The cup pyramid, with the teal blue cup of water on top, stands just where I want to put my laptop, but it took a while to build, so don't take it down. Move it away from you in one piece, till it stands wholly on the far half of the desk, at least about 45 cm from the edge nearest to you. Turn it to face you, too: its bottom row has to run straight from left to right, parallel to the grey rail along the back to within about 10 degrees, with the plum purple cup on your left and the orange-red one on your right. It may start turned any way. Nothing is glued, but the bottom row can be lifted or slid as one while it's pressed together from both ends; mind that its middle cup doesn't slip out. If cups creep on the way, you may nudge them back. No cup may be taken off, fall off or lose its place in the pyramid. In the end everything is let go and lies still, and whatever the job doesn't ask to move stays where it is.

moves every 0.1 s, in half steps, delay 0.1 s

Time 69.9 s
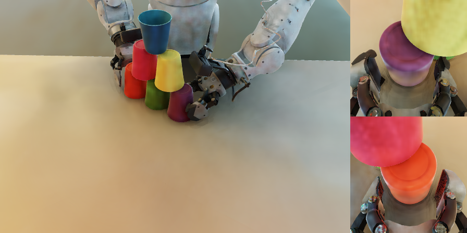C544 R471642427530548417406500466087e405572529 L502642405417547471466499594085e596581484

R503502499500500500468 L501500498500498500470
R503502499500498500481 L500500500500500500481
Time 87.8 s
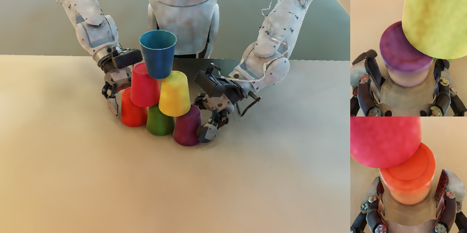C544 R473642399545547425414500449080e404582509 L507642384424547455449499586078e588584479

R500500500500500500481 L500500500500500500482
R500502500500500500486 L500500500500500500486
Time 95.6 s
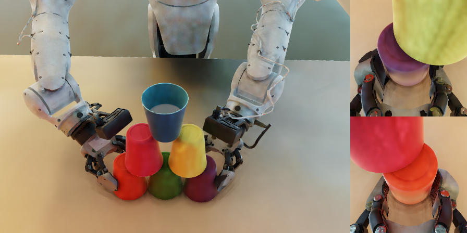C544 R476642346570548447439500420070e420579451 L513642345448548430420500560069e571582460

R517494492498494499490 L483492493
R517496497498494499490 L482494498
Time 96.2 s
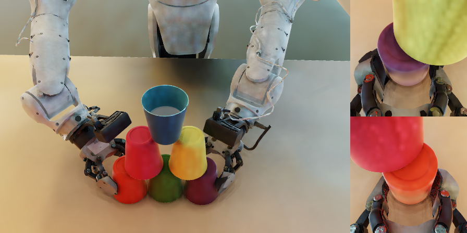C544 R476642344571547448441500419070e422577448 L513642344448547428419500558069e570582459

R501504506
R502504504
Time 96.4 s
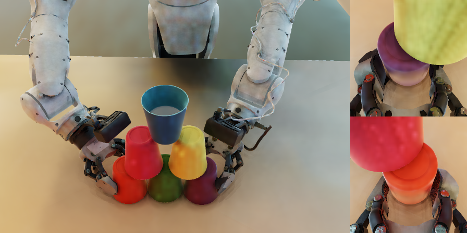C544 R476642344571547448441500419070e422577447 L513642344448546429419500559069e570582459

R502504504
R502504504
R502504504
R502504504
R502504504
R502504504
R502504504
R502504504
R502504504
R502504504
R502504504
R502504504500498500518 L500502500502500501516
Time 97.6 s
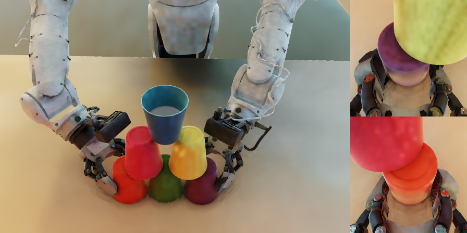C544 R476642344571547448441500419070e422577447 L513642344448546429419500559069e570582459

R502504504500498500518 L500502500502500501516
R504498501500500500513 L498498499499500502512
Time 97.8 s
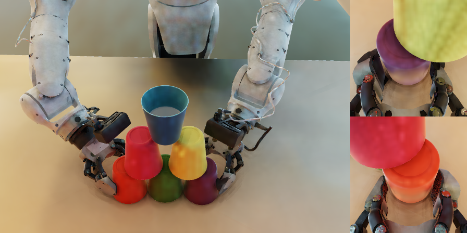C544 R476643345571548449442500419079e422577447 L514643345448548429419499559076e570582459

R506488495 L493488495
R503490495 L495490497
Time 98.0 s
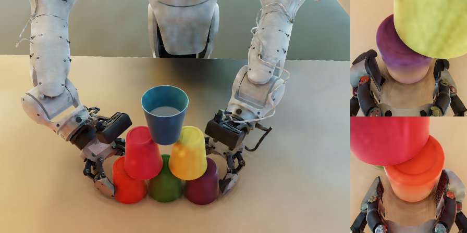C544 R476644345571549449442500419087e422577447 L514643345448547429419499559083e570582459

R501494496 L497494498
L497496498
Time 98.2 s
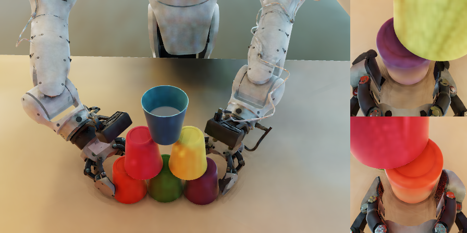C544 R476643345571548449442500419087e422577448 L514643344448547429419499559083e570582459

R484494509 L510494514
R468492522 L521492529
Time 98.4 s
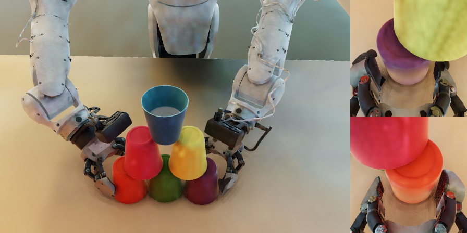C544 R476642345571548449442500419087e421577448 L513642345447546429419499559083e571582460

R452486535 L537486545
R447478541 L541476553
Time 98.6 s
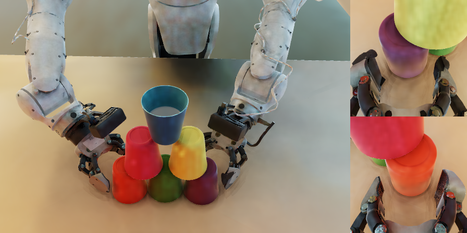C544 R472641347571547448441500419087e417578452 L516641348447546429420499559083e574583464

R453476536 L536474547
R450460538 L538458550
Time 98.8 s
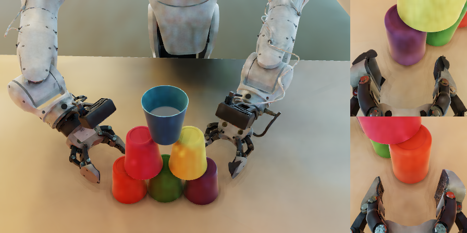C544 R467638351571547448441500419087e412579457 L520638353447547429419499559083e579585470

R443438544 L541436557
R451438537e429474543 L536436547
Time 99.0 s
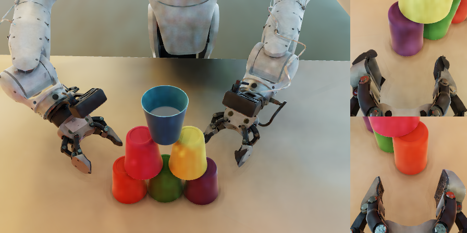C544 R462633355571548448441501419087e406578461 L524633359447547429419499559083e583585476

R466450528e441470530 L525446534
R485478519 L514470519
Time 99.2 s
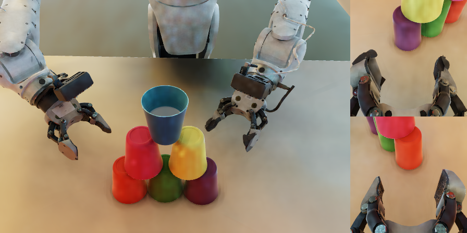C544 R457627357571547448441500419087e399576466 L527627363447547429419499559083e587584481

R494496508 L505490506
R501504506
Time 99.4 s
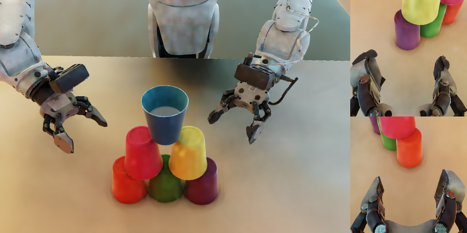C544 R456625359571547448441500419087e397575467 L528625364447546429419499559083e589584483

hold
hold
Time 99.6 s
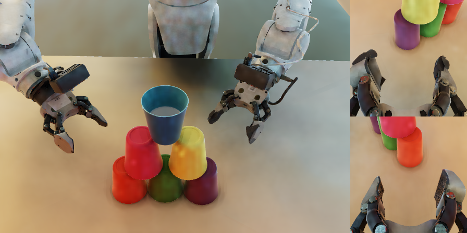C544 R456625359571547448441500419087e397575467 L528625365447546429419499559083e589584483

hold
hold
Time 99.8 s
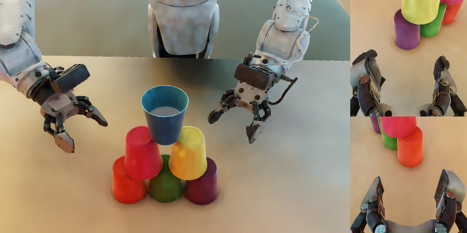C544 R456625359571548449441500419087e397575467 L528625364447546429419499559083e589584483

hold
hold
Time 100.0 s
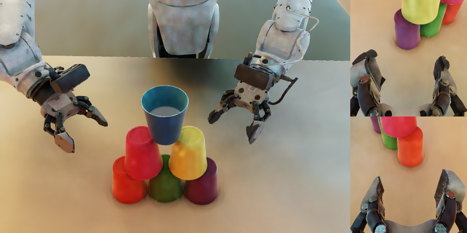C544 R456625359571548449441500419087e397575467 L528625365447546429419499559083e589584483

hold
hold
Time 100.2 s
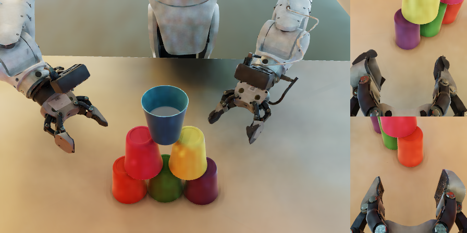C544 R456625359571548449441500419087e397575467 L528625365447546429419499559083e589584483

hold
hold
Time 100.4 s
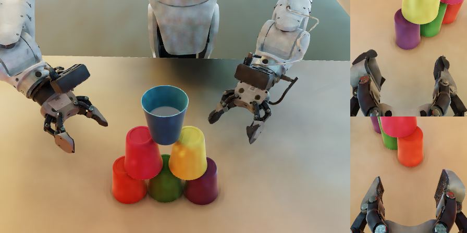C544 R456625359571548449441500419087e397575467 L528625365447546429419499559083e589584483

hold
hold
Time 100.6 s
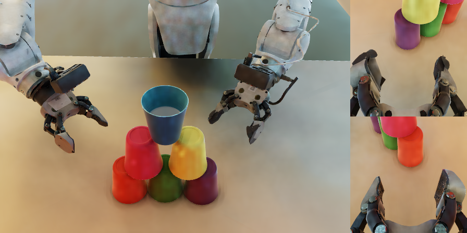C544 R456625359571548449441500419087e397575467 L528625365447546429419499559083e589584483

hold
hold
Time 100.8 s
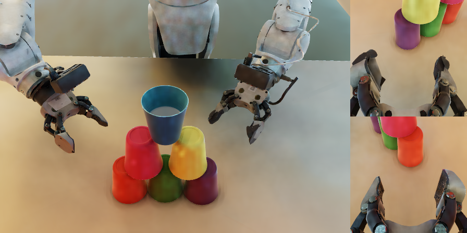C544 R456625359571548449441500419087e397575467 L528625365447546429419499559083e589584483

done
